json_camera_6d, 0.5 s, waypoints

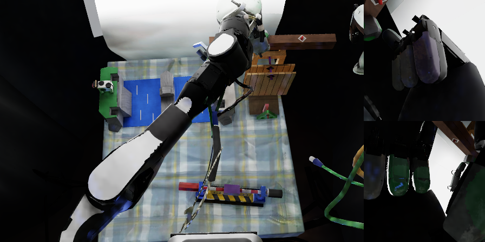R 379 -149 778, -42 29 86, -2 94 -33, 55, tips 49 117 68, 57 40 75, 29 84 -6, 46 77 -14, 60 74 -27. L 178 -196 827, 72 19 67, -7 -94 34, 37, tips 24 -102 80, 28 -43 85, 19 -76 9, 36 -75 -1, 51 -74 -12. Camera 924, -6 -36 -93
{"right": {"position": [0.379, -0.149, 0.778], "rotation": [0.909, 0.157, 0.386, -0.021, 0.942, -0.334], "gripper": 0.055, "thumb": [0.049, 0.117, 0.068], "index": [0.057, 0.040, 0.075], "middle": [0.029, 0.084, -0.006], "ring": [0.046, 0.077, -0.014], "little": [0.060, 0.074, -0.027]}, "left": {"position": [0.178, -0.196, 0.827], "rotation": [-0.693, 0.288, 0.661, -0.067, -0.938, 0.340], "gripper": 0.037, "thumb": [0.024, -0.102, 0.080], "index": [0.028, -0.043, 0.085], "middle": [0.019, -0.076, 0.009], "ring": [0.036, -0.075, -0.001], "little": [0.051, -0.074, -0.012]}}

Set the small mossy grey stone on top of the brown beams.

{"right": {"position": [0.379, -0.149, 0.778], "rotation": [0.910, 0.159, 0.384, -0.023, 0.942, -0.334], "gripper": 0.060, "thumb": [0.049, 0.116, 0.068], "index": [0.057, 0.040, 0.075], "middle": [0.029, 0.084, -0.006], "ring": [0.046, 0.077, -0.014], "little": [0.060, 0.074, -0.027]}, "left": {"position": [0.121, -0.171, 0.789], "rotation": [-0.692, 0.289, 0.662, -0.074, -0.940, 0.333], "gripper": 0.042, "thumb": [0.024, -0.102, 0.080], "index": [0.028, -0.044, 0.085], "middle": [0.019, -0.076, 0.009], "ring": [0.036, -0.075, -0.001], "little": [0.051, -0.074, -0.012]}}
